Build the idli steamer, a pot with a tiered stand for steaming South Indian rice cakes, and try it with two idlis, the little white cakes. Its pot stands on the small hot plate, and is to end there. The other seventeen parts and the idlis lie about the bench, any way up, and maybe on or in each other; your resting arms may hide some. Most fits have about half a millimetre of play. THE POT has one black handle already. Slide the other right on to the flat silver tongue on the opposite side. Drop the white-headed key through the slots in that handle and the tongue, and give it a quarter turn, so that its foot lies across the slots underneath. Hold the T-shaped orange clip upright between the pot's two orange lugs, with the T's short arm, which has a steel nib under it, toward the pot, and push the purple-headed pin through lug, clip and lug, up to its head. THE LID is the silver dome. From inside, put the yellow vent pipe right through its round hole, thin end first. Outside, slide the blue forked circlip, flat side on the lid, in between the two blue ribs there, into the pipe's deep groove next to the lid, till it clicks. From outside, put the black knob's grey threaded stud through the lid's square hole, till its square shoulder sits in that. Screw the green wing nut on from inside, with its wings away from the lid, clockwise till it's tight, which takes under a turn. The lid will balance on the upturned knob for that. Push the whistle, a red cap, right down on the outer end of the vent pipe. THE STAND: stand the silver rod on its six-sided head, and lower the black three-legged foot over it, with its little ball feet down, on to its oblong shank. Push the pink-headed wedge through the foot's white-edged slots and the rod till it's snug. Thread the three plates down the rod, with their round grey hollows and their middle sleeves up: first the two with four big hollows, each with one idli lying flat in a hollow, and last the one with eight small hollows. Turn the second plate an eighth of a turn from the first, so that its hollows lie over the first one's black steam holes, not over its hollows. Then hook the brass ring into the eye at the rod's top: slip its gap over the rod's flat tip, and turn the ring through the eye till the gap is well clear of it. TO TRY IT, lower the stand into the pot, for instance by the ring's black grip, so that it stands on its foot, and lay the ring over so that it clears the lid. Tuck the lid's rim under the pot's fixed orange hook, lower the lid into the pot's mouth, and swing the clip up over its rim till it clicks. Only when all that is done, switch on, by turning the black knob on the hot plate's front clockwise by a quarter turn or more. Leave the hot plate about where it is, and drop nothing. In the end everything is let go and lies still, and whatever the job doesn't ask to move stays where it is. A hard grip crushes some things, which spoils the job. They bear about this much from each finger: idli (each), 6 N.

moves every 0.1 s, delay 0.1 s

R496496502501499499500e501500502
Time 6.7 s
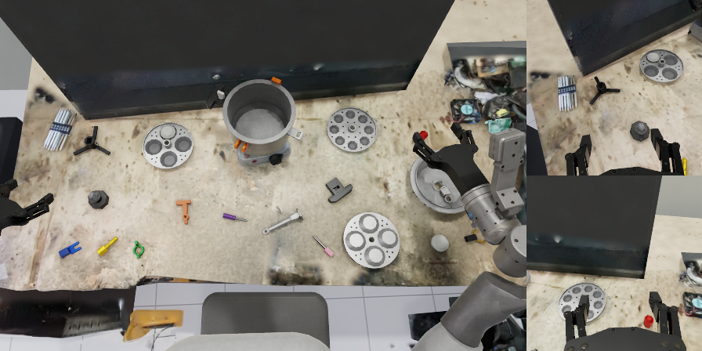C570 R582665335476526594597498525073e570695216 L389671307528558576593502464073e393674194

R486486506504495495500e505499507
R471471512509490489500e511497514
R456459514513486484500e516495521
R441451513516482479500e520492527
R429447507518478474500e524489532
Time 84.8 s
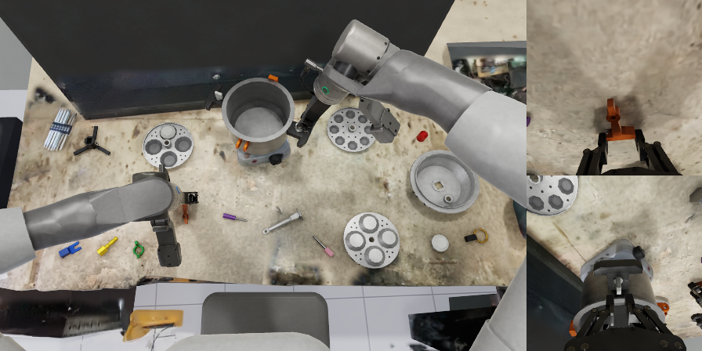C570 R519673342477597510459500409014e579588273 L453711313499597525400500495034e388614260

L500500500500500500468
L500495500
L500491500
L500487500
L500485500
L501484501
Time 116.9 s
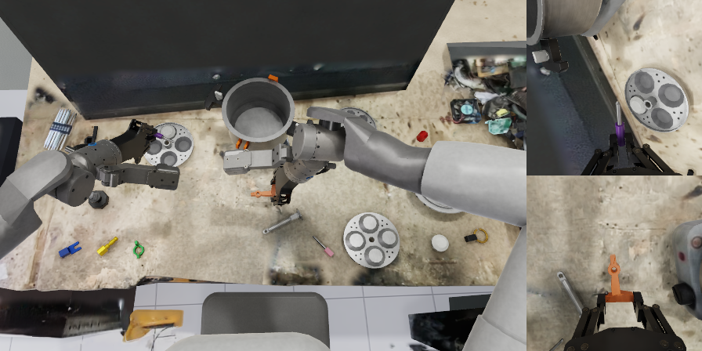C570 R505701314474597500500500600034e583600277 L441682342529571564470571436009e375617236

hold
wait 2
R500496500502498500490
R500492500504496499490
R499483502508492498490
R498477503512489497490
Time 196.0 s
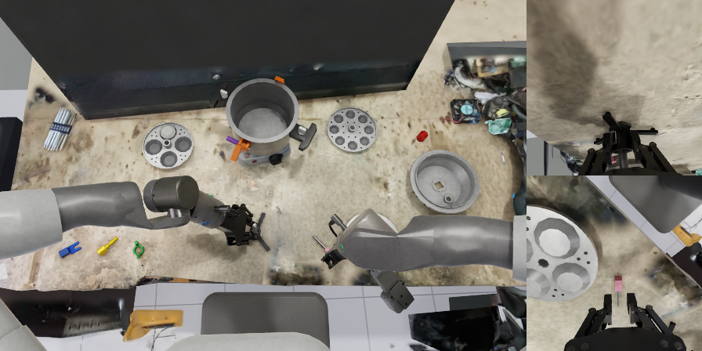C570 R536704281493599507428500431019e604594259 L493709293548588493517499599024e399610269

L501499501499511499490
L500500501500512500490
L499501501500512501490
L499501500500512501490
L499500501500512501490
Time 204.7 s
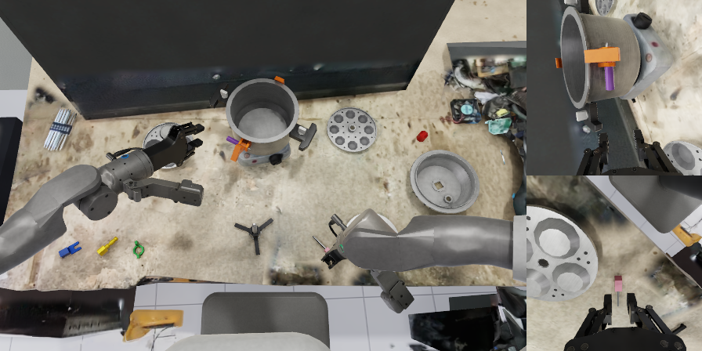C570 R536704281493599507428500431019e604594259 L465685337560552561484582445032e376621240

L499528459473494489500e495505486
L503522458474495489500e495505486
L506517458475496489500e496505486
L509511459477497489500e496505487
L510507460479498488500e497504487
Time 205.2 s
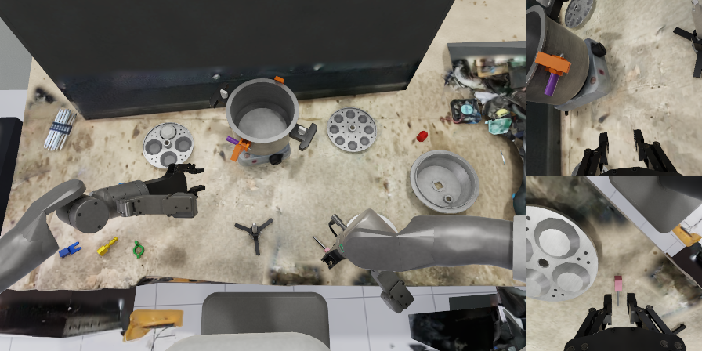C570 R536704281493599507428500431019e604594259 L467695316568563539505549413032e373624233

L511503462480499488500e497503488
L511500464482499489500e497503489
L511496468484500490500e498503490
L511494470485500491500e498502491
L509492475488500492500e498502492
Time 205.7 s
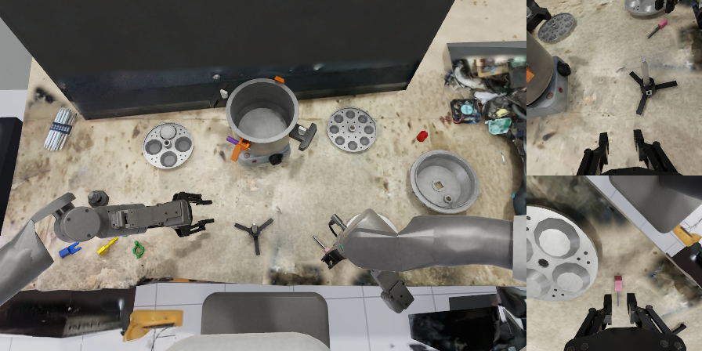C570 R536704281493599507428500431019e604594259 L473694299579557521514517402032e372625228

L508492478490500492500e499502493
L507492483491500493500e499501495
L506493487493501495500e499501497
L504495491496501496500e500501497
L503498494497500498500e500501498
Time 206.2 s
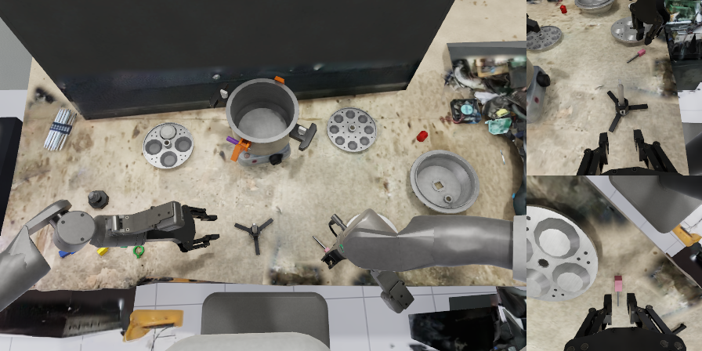C570 R536704281493599507428500431019e604594259 L476691292585551513514501401032e372626225

L502499496e500500499
L501499497
hold
hold
hold
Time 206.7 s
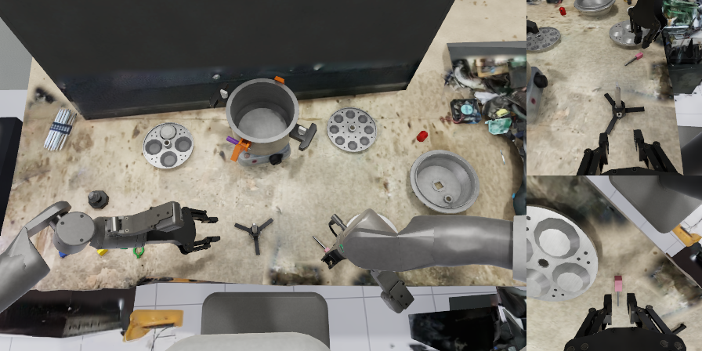C570 R536704281493599507428500431019e604594259 L476690291585550513515500401032e372626225

hold
hold
L504505500
L509509501
L510510501
L509510501
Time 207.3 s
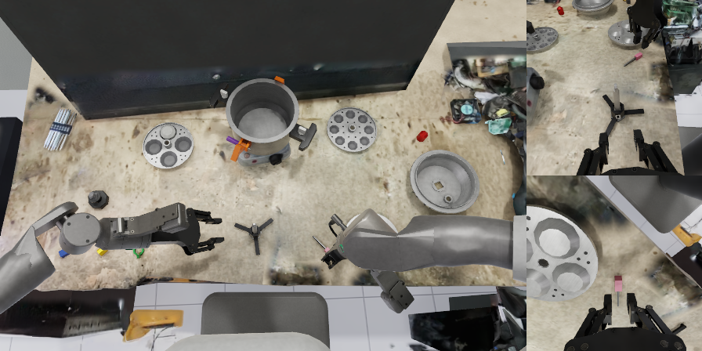C570 R536704281493599507428500431019e604594259 L479693291585550512514500401032e372626228

L508510502
L508509502
L507508502
L507508501
L506508501
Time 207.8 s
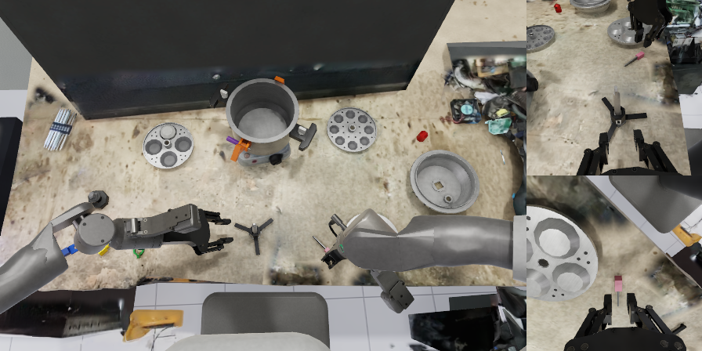C570 R536704281493599507428500431019e604594259 L483697292585551512514500401032e374626234

L506507501
L505506502
L504505501
L504505501
L504505501
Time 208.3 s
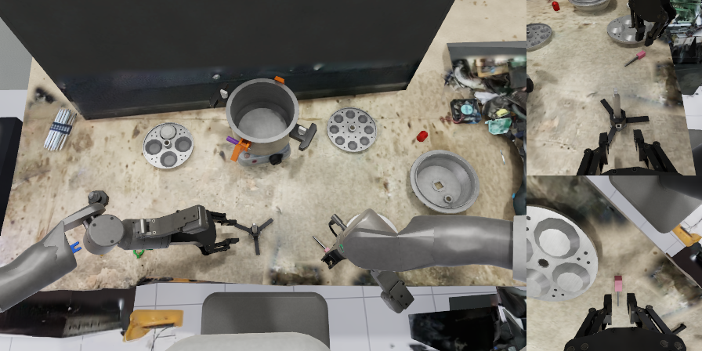C570 R536704281493599507428500431019e604594259 L485699292585551512514500401032e375626237

L503504502
L502504502
L503504502
L503504501
L503503501
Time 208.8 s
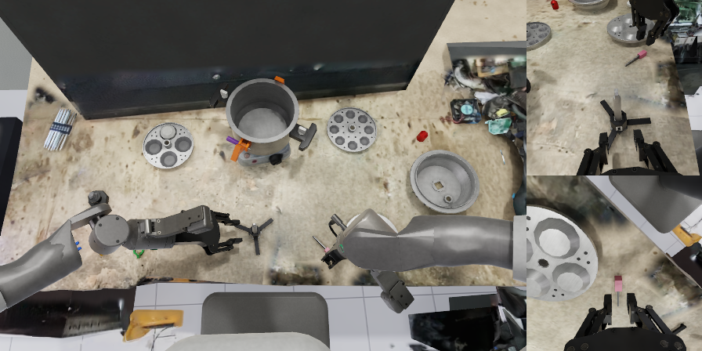C570 R536704281493599507428500431019e604594259 L487701292585551512514500401032e375627240

L503504501
L503504502
L503504501
L503504501
L503504501
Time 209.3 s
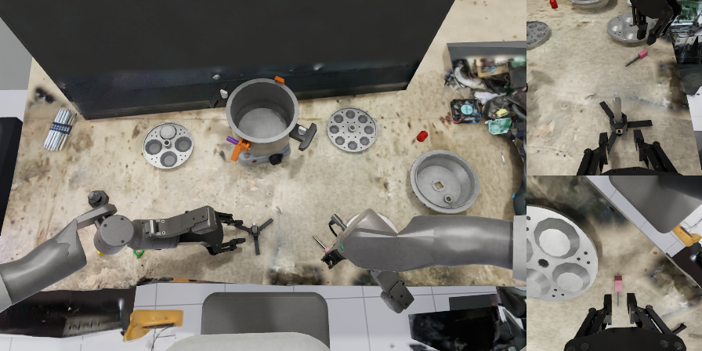C570 R536704281493599507428500431019e604594259 L489702292585551512514500401032e376627242

L502503502
L501502501
L500501501
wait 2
L502502501501500500505
L505503502500500500505
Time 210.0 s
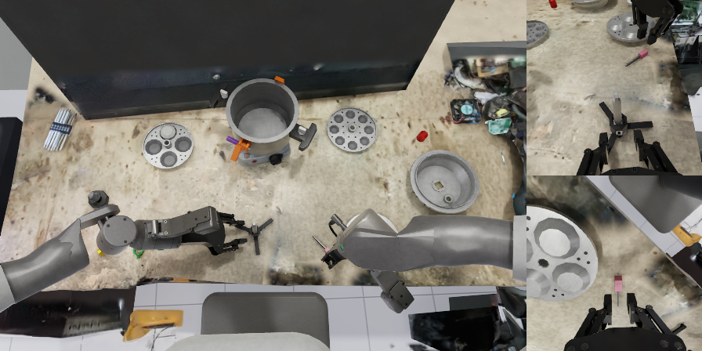C570 R536704281493599507428500431019e604594259 L489703293585550513514500401033e377628243

L506504501
L506504501
L505503501
L505502501
L505502502
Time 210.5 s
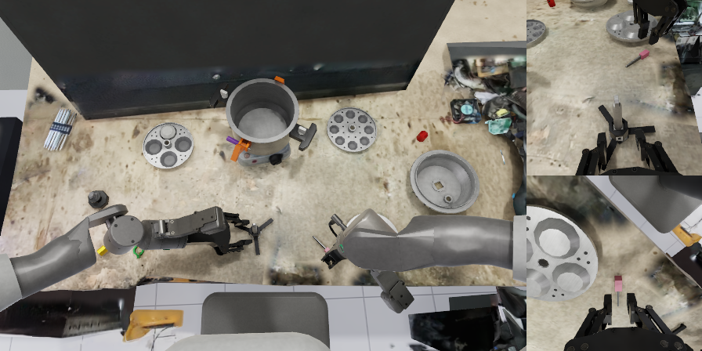C570 R536704281493599507428500431019e604594259 L492705293585551512514499401036e378628246

L505502502
L503501501
L502501501
L503501501
L504502502
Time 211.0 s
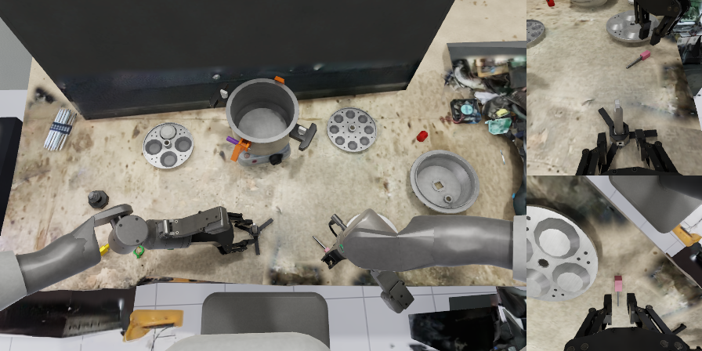C570 R536704281493599507428500431019e604594259 L494706293585551512514499401036e379629248

L504502502
L504502501
L504502501
L504501501
L503501502
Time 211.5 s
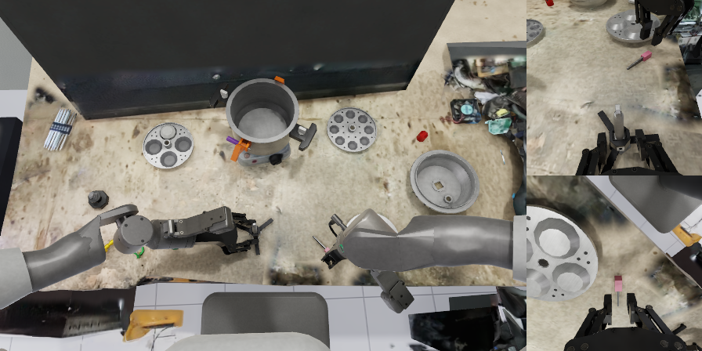C570 R536704281493599507428500431019e604594259 L496707293585551512514499401036e380629250

L503502501
L503502501
L502500501
hold
hold
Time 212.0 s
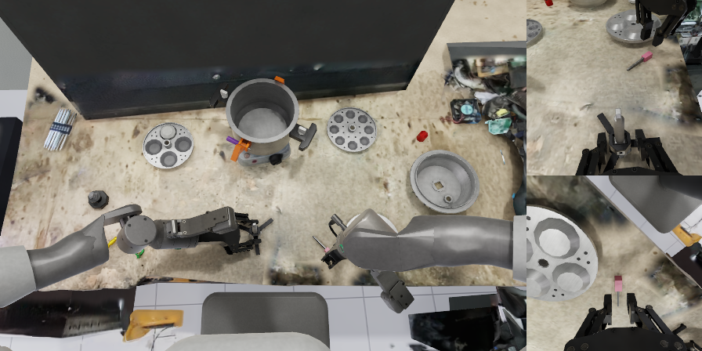C570 R536704281493599507428500431019e604594259 L497708293585551512514499401036e381630251

hold
L500500501500500499464
L500500501500500499464
L500500500500500500477
L500500499500500500478
L500500499500500500478
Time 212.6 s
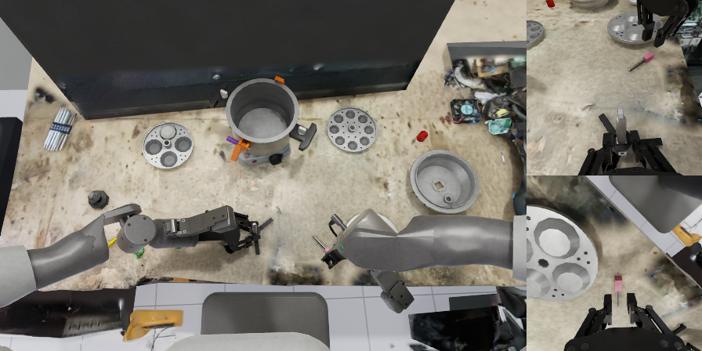C570 R536704281493599507428500431019e605596259 L497707294586550512514500401024e381630251

L500500499500500500478
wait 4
R500501500
R500502500500500501500
R500506500502501502500e513520497
R499509500502502503500e517527496
R497511496501501504500
R498511497502501503500
R499507496
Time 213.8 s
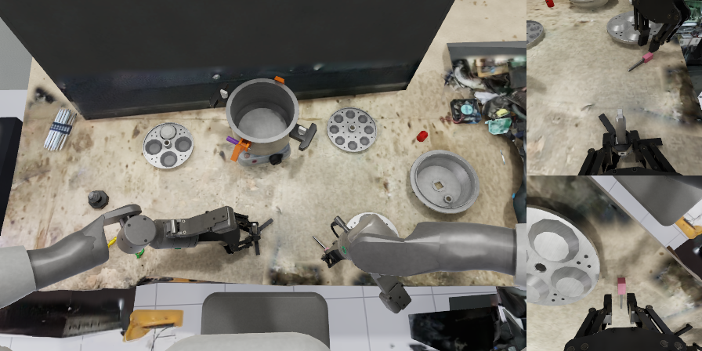C570 R536707283489599513426500432019e610603258 L497707294586550512514500401024e381630251

R500506496501500501500e509518496
R500506498e510520496
R498507496
R499506497
R499506499
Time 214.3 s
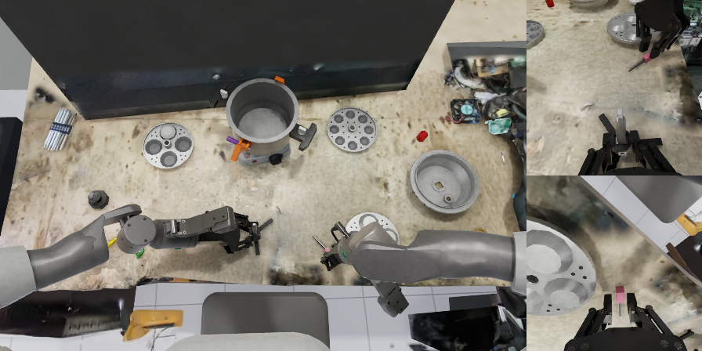C570 R536710282488598514426500433019e612609257 L497707294586550512514500401024e381630251

R500505499e503510499
R500505499e504510498
R500504501
R501502502
R501500502
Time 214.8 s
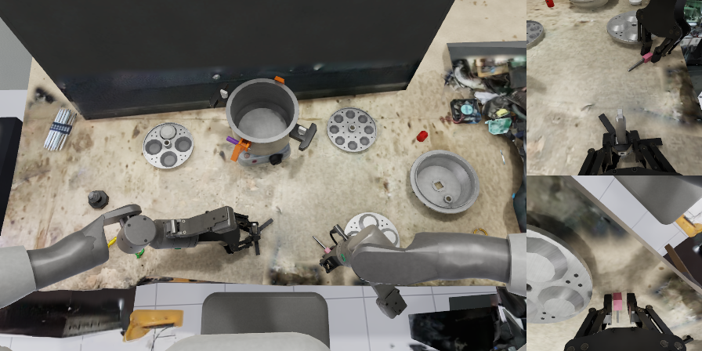C570 R536712281488598513427500432019e613611258 L497707294586550512514500401024e381630251

R500500502
R500500502
hold
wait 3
R500500500500500501481
R500500500500500501481
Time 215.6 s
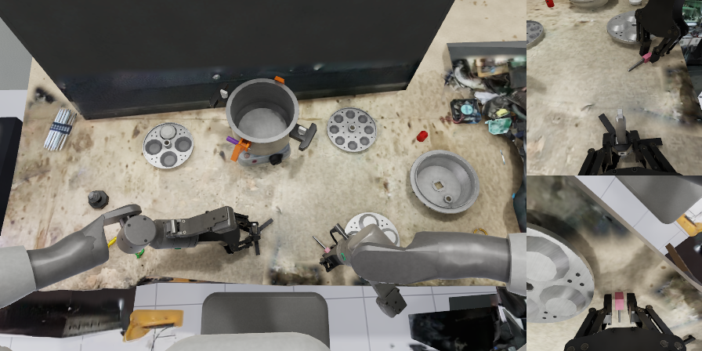C570 R536712282487598513426500432009e613612257 L497707294586550512514500401024e381630251

R500500500500501500491
R500500499500500500492
R500500499500500500491
R498490504
R496480507
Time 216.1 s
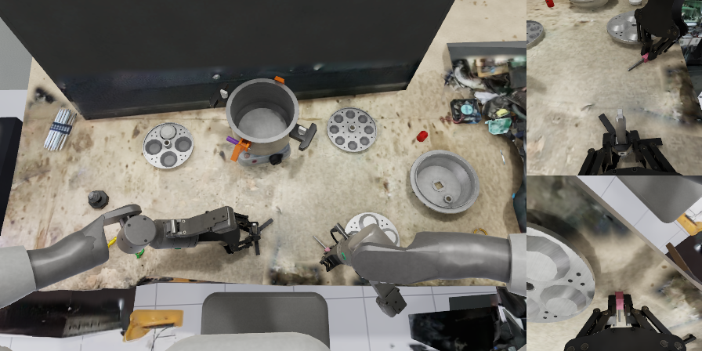C570 R536711281487598512426499433009e613611257 L497707294586550512514500401024e381630251

R497484509
R499494506
R500499502
R500500502
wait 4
R498500502500497501491
R496500503500494501491
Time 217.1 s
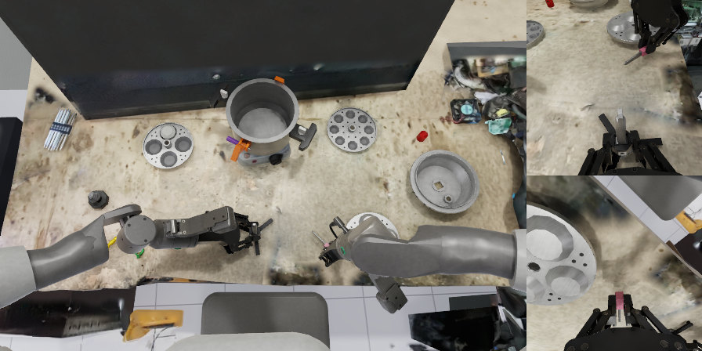C570 R534707284487598513427499431009e612609258 L497707294586550512514500401024e381630251

R492501505500489501491
R487502506500484501491
R485503507500482501491
R485503507500481502491
R485503508499481502491
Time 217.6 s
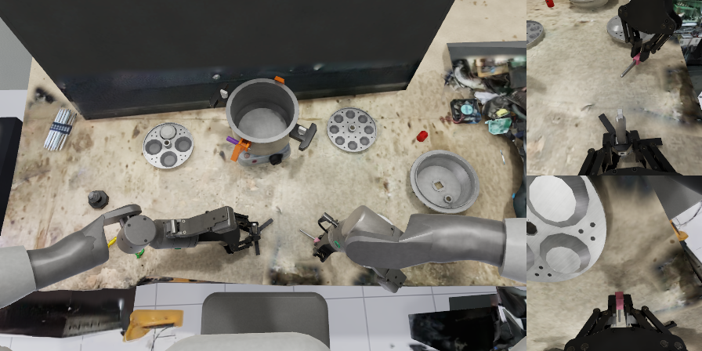C570 R528708288481598510450499414009e609609262 L497707294586550512514500401024e381630251

R485503508499481501491e485492514
R484503508500481501491e482487515
R486503509500481501491
R487503509500481501491
R487503509500481501491
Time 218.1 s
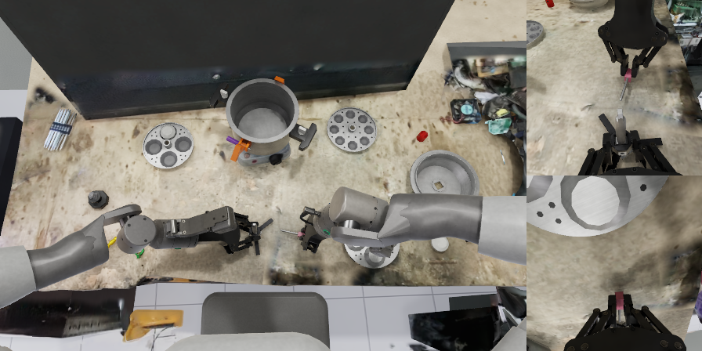C570 R520709292476597501483497401009e601607268 L497707294586550512514500401024e381630251

R488503508500483501491
R490502507500486501491
R492502505500488500491
R494502504500491500491
R495502503500494500491
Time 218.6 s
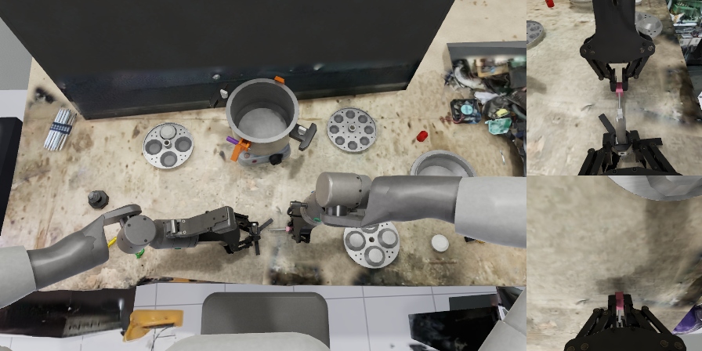C570 R514710295474596495509497400009e594604273 L497707294586550512514500401024e381630251

R496501502500496500491
R495501501500495500491
R497501501500496500491
R497501500
R497501500
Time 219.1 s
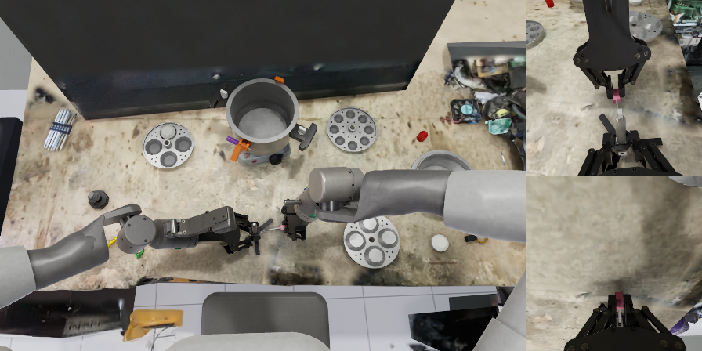C570 R511710296474596494515498401009e591603274 L497707294586550512514500401024e381630251

R498501499
hold
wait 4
R499500499500500499491
hold
R498500499500500499491
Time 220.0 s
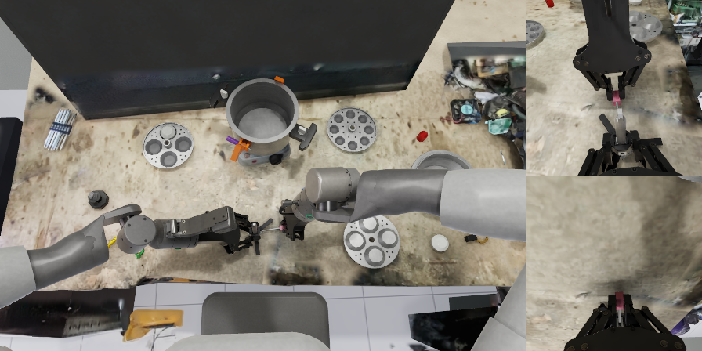C570 R511710296475597494515497401009e590603275 L497707294586550512514500401024e381630251

hold
hold
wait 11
R500500501
hold
R499500500
